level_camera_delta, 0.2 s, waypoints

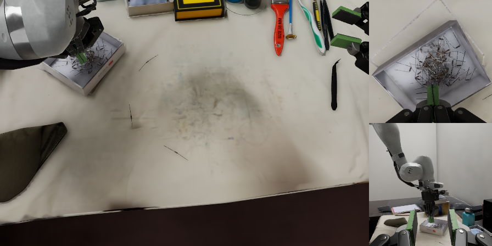R 258 595 420, -95 -27 16, 16 0 99, 44. L -187 792 484, 8 99 9, 91 -11 41, 0. Camera 841, 2 92 39, 100 -2 0

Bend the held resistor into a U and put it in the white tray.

R500500500500500500499 L497510510502501501499
